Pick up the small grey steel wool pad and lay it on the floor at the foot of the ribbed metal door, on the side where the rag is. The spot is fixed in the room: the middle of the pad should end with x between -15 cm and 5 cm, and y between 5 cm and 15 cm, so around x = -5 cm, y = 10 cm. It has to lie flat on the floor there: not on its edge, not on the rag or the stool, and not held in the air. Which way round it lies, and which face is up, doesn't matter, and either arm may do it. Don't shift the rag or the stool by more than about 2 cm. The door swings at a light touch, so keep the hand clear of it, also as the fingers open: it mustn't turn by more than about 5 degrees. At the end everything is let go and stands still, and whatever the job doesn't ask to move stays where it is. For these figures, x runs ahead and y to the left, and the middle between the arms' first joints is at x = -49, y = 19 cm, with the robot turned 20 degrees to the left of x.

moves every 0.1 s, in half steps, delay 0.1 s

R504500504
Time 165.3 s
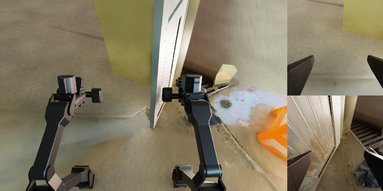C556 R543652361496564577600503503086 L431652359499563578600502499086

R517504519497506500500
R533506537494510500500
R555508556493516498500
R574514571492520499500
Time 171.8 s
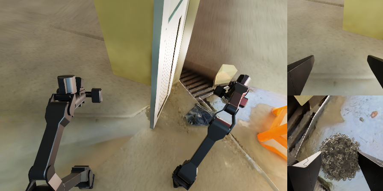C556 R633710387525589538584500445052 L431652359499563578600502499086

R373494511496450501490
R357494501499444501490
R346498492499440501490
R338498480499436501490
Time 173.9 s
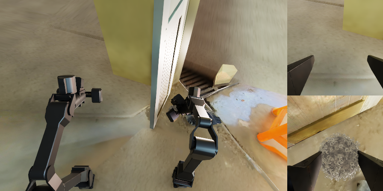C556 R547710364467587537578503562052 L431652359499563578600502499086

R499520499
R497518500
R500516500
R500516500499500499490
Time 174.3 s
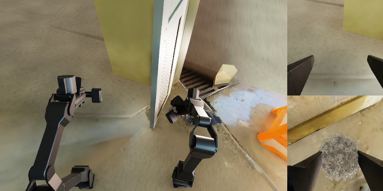C556 R547714364467587537578503562052 L431652359499563578600502499086

R503512500
R500512500
R500510500
R500510500
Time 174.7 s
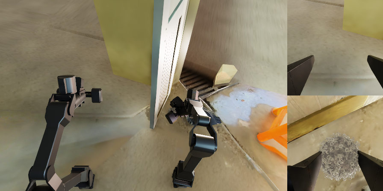C556 R547716364468587537578503562052 L431652359499563578600502499086

R500510500
R499512499
R500512497
R500510500
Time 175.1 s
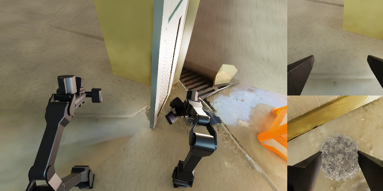C556 R547718364468587537578503562052 L431652359499563578600502499086

R500508500
R500510500
R500512500
R500510500
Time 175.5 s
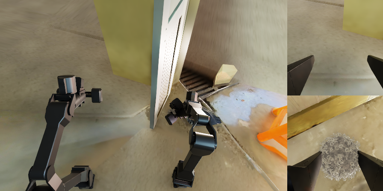C556 R547720364468587537578503562052 L431652359499563578600502499086

R500506500
hold
hold
hold
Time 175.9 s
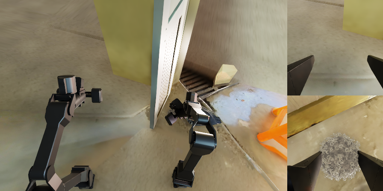C556 R547721364468587537578503562052 L431652359499563578600502499086

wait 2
R501500499501500499535
R504500499503500500535
R501490499501498501527
R501478499500500500505
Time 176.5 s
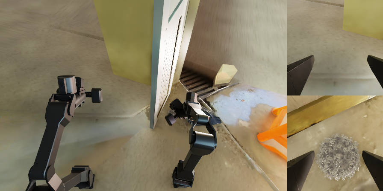C556 R547721364468587537578502562081 L431652359499563578600502499086

R500470500
R499470499
R500470500
R500470500
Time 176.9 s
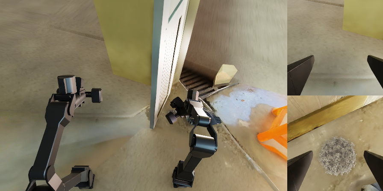C556 R547716364468587537578502562086 L431652359499563578600502499086

R500468500
R499472499
R500484500
R500496500
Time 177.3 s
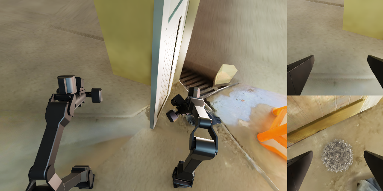C556 R547710364468587537578502562086 L431652359499563578600502499086

hold
hold
hold
hold
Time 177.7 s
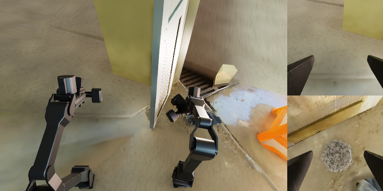C556 R547710364468587537578502562086 L431652359499563578600502499086

hold
hold
hold
hold
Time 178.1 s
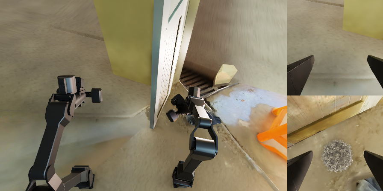C556 R547710364468587537578502562086 L431652359499563578600502499086

hold
hold
hold
hold
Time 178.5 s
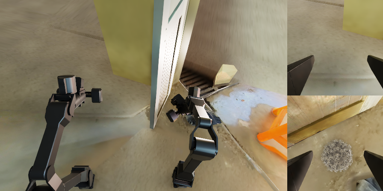C556 R547710364468587537578502562086 L431652359499563578600502499086

done
